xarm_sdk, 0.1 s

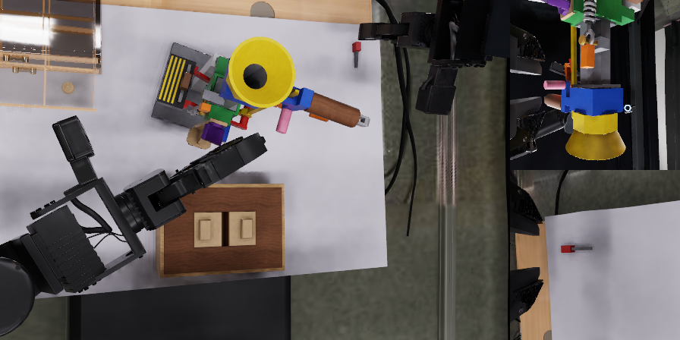R 575 -287 109, 26 4 -97, 0 100 4, 39. L 346 26 308, 49 -87 2, -4 0 100, 28. Camera 292 202 876, 4 -30 -95, -1 -95 30
right.set_servo_cartesian([574.7, -286.6, 108.5, 177.8, 14.8, 179.6])
right.set_gripper_position(402)
left.set_servo_cartesian([345.7, 26.1, 308.0, 89.0, -2.1, 29.1])
left.set_gripper_position(285)

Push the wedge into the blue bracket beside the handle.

right.set_servo_cartesian([580.0, -289.3, 108.7, 180.0, 14.9, 180.8])
right.set_gripper_position(405)
left.set_servo_cartesian([345.4, 25.9, 308.0, 89.0, -2.1, 29.1])
left.set_gripper_position(283)
